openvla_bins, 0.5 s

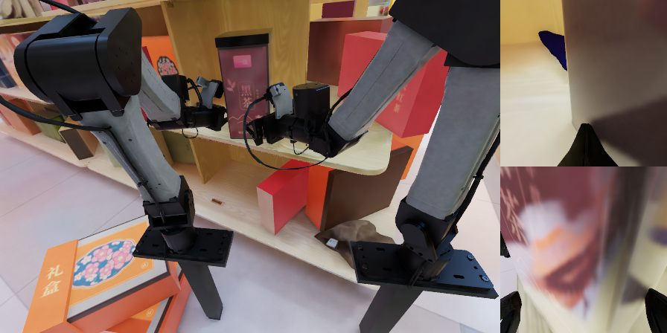R 34 -128 618, -58 -30 76, 79 -42 44, 98. L -64 -160 683, 68 -21 71, 73 33 -60, 0. Camera 319, -9 -80 -59

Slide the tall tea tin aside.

130 128 127 128 130 130 255 129 128 128 129 128 128 0
